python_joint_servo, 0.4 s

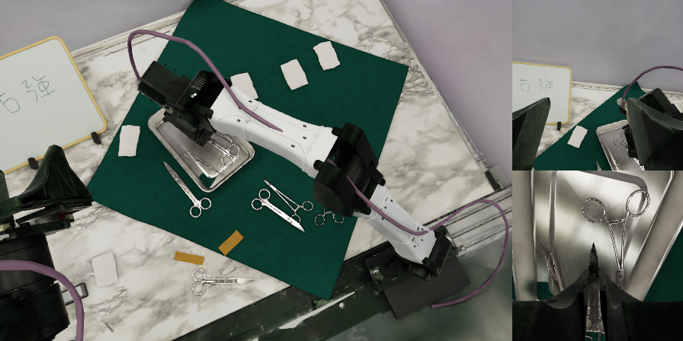R joints 37 144 135 -61 3 7, 433 6 49, 29 15 -94, 48 -88 1, 12. L joints -19 56 50 13 -14 -12, 358 222 372, 99 -8 12, -10 -97 24, 88. Camera 155 -2 774, 21 -9 -97, -40 -91 0
right.servo_j([0.637, 2.518, 2.351, -1.066, 0.058, 0.123])
right.gripper.move(0.012)
left.servo_j([-0.335, 0.975, 0.880, 0.228, -0.242, -0.209])
left.gripper.move(0.088)

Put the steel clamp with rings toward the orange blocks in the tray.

right.servo_j([0.635, 2.522, 2.303, -1.009, 0.049, 0.115])
right.gripper.move(0.000)
